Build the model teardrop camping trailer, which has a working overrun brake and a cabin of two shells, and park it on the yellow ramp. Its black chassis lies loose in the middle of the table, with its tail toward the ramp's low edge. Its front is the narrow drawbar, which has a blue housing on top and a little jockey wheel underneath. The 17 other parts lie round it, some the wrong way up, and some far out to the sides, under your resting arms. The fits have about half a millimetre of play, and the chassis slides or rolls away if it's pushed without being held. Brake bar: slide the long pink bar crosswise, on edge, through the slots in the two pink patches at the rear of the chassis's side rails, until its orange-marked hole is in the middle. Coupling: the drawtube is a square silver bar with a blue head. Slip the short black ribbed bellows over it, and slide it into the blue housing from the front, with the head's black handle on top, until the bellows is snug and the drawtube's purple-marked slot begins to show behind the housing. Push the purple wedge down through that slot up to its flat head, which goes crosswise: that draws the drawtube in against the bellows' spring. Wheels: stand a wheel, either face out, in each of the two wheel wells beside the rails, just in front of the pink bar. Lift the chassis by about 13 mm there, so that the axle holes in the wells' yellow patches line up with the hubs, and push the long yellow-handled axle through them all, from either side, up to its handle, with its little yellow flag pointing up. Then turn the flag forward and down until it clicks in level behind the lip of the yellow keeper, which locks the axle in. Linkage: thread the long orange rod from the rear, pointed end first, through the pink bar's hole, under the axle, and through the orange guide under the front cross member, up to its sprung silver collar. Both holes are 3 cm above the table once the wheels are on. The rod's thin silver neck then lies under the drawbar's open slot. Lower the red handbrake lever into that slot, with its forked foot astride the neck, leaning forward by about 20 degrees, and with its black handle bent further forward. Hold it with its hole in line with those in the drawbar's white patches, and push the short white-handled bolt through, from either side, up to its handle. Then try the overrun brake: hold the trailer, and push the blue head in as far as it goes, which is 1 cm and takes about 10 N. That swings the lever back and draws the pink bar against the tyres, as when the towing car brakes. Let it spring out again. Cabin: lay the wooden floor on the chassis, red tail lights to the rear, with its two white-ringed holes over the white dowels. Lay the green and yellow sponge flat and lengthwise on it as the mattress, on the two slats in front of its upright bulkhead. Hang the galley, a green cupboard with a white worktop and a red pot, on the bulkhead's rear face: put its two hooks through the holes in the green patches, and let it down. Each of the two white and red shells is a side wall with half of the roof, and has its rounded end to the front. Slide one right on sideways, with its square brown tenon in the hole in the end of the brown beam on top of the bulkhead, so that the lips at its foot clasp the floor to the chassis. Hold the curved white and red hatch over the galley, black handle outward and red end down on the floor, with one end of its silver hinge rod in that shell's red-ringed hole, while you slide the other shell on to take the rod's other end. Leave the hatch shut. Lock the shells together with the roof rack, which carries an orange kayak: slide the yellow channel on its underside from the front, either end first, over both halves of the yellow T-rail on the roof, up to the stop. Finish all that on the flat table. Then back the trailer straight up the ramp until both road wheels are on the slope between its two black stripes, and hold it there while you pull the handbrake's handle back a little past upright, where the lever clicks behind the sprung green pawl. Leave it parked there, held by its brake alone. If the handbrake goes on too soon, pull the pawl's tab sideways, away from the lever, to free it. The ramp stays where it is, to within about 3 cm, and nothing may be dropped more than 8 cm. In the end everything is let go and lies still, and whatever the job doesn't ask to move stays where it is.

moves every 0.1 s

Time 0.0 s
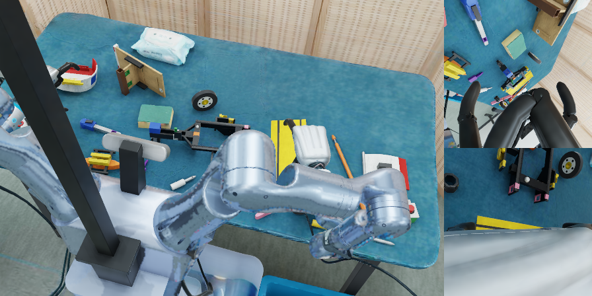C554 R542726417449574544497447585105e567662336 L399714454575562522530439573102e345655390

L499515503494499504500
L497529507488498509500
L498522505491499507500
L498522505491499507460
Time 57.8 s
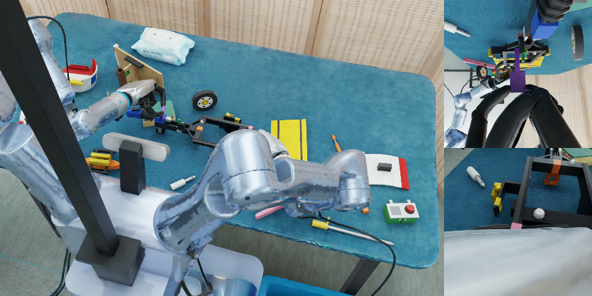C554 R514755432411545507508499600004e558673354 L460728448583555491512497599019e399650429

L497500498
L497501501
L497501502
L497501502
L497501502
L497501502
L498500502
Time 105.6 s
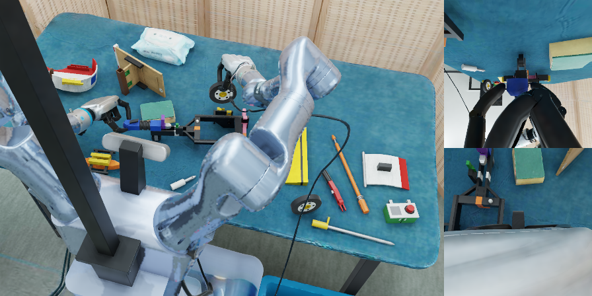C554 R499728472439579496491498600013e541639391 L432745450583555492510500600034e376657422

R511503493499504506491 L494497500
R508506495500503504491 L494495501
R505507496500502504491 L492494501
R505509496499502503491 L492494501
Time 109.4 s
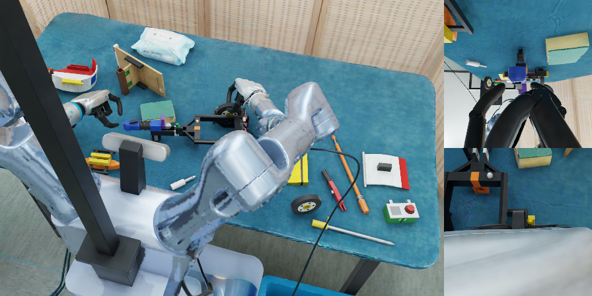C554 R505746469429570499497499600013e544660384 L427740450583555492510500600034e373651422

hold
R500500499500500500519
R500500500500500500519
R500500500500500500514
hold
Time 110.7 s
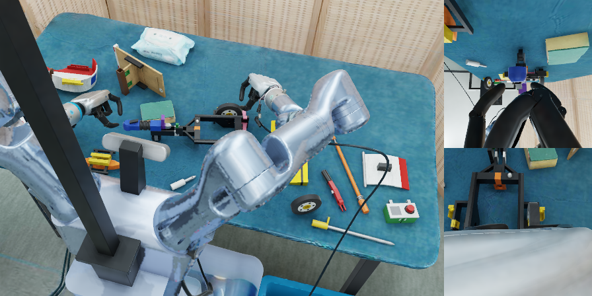C554 R514735461429571498496499600023e555648379 L427740450583555492510500600034e373651422

R516491474500498498512
R521492469500499498507
R512494482
R513496482501499498500
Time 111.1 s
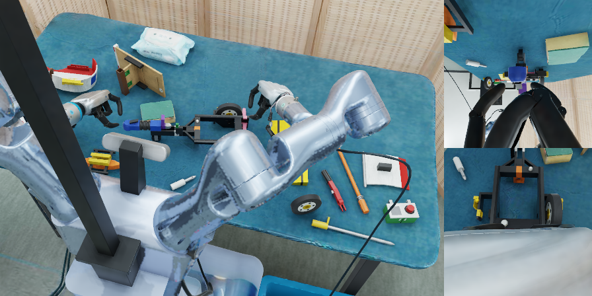C554 R520732452431572497494499600030e561643373 L427740450583555492510500600034e373651422

R515495475
R521496468500498498500
R512497481
R512497482
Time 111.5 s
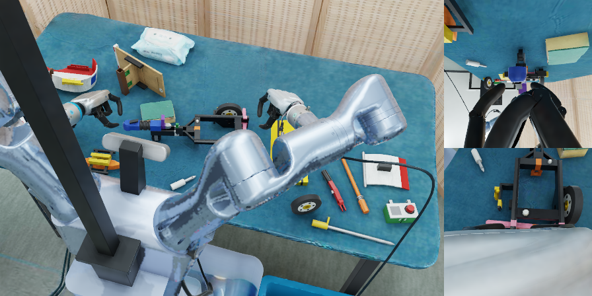C554 R526731443432574496492498600030e565639367 L427740450583555492510500600034e373651422

R515497475500499499500
R521499468500499497500
R512498481
R512499481500499499500
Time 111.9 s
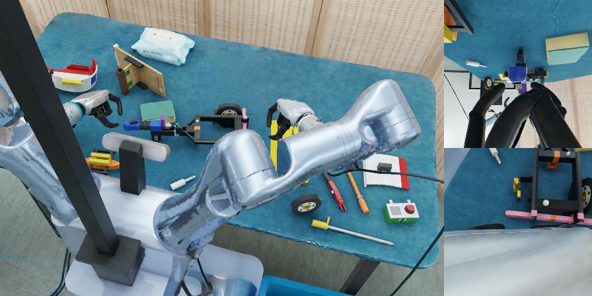C554 R532730433434575495491499600030e568636361 L427740450583555492510500600034e373651422

R515499475500498499500
R521501468500498497500
R512500481
R512501481
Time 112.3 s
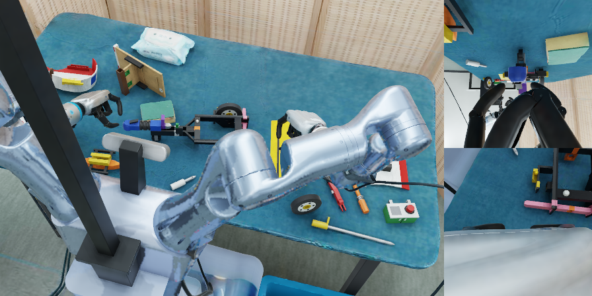C554 R538731423436576494488499599030e570634356 L427740450583555492510500600034e373651422

R515501475500498499500
R522503468500498497500
R513501482
R512503481
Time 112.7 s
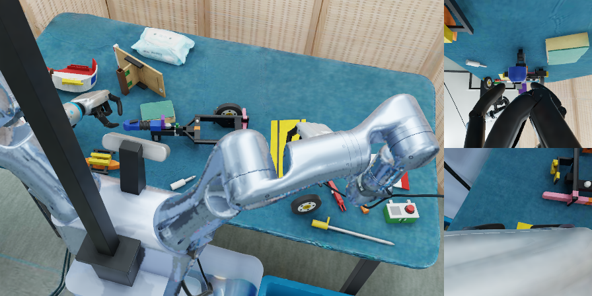C554 R544731414437578493487499599030e571634351 L427740450583555492510500600034e373651422

R515503476500499499500
R520507468499498498500
R519506470
R517507473500499498500
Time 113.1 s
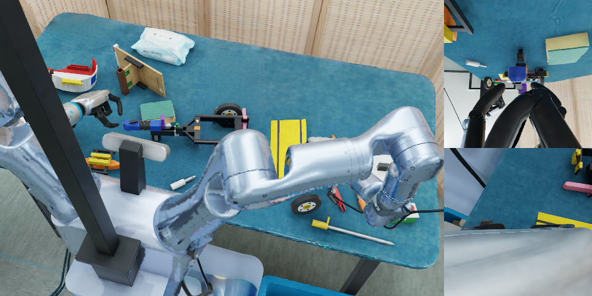C554 R552734403439579491485499599030e572635347 L427740450583555492510500600034e373651422

R513507477
R508504486500499499500
R506505489
R506505490501499499500
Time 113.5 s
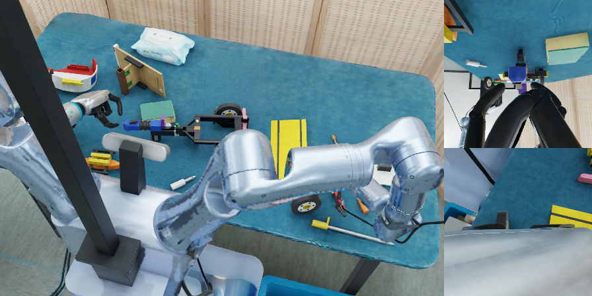C554 R555735397440580491484499599030e572637344 L427740450583555492510500600034e373651422

R506506490
R505505492
R503504494
R503504494
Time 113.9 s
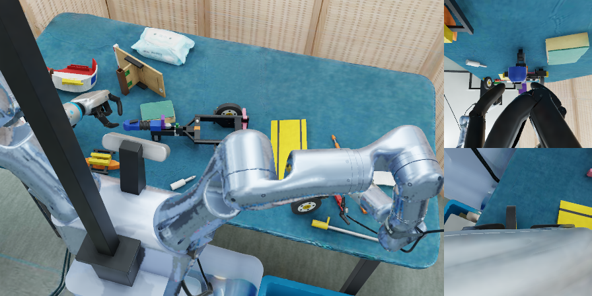C554 R557738394441580491483499599030e572640342 L427740450583555492510500600034e373651422

R503503495
R503503494500499500500
R502503495
R501502497
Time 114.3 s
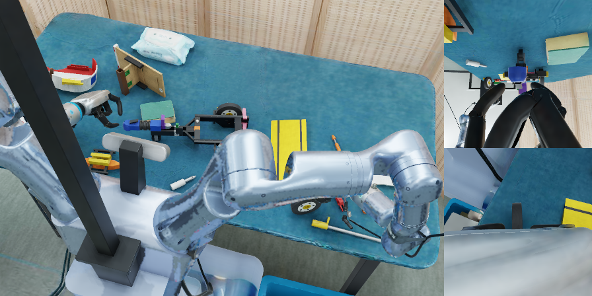C554 R559739392441580490483499598030e572641341 L427740450583555492510500600034e373651422

hold
hold
hold
R494507499500499496500
R488514498501497492500
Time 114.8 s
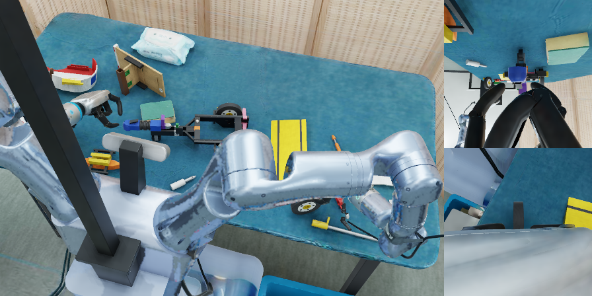C554 R557741391445583490480499598030e572642341 L427740450583555492510500600034e373651422

R488512499501499495500
R492509500
R495508500
R495508500
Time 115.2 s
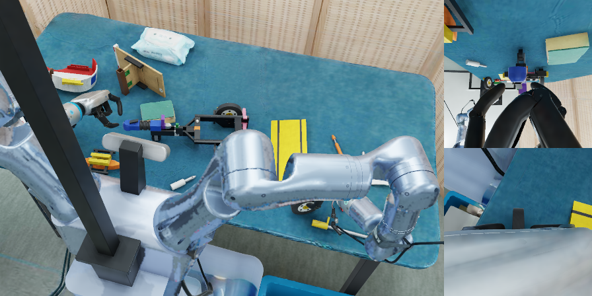C554 R554745391447584490480499598030e572644340 L427740450583555492510500600034e373651422

R498506500500500499488
R499504500500500499488
R499503501500500500495
R499503501
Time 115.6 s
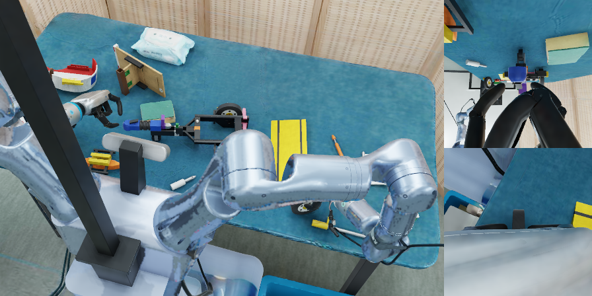C554 R553747390448585490480499598024e572646340 L427740450583555492510500600034e373651422

R500501501500500500479
R500500500500500500479
R500500500500500500491
R500500501500500500491
R500500501500500500491
R500494500
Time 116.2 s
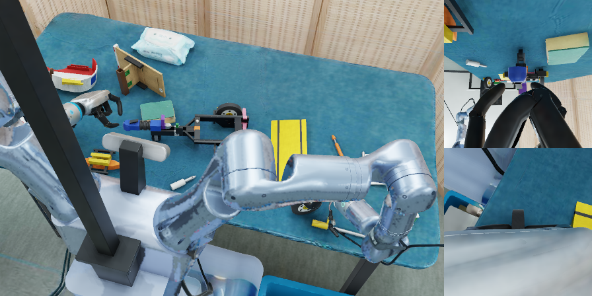C554 R553747390448585490480500598013e572645340 L427740450583555492510500600034e373651422

R500488500
R500477501
R500469501
R501479501
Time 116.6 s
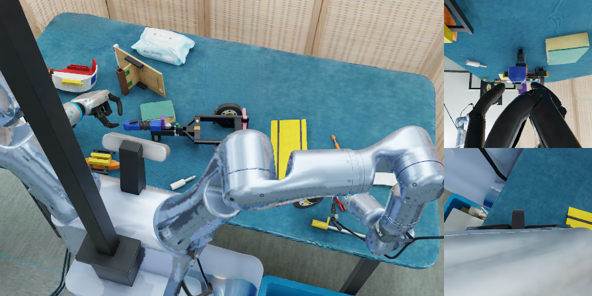C554 R553738390448585490480499598013e573638340 L427740450583555492510500600034e373651422

R501493501
hold
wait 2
R489499511500501501491
R479498521500502502491
